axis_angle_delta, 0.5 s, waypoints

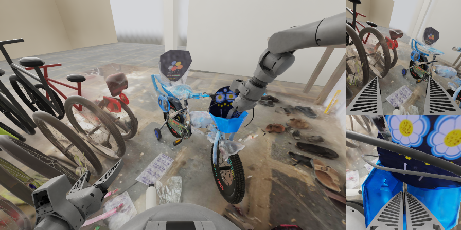R 613 -265 570, 23 18 -96, 42 -90 -7, 3. L 345 263 569, 95 1 -33, 12 -94 32, 119. Base. Camera 40 25 997, 83 0 -56, 0 -100 0

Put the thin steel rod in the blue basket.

right position: 0.0 0.0 -0.8; rotation: -0.30 0.95 -0.04 0.1; gripper: 0.1
base: 0.0 0.0 0.0
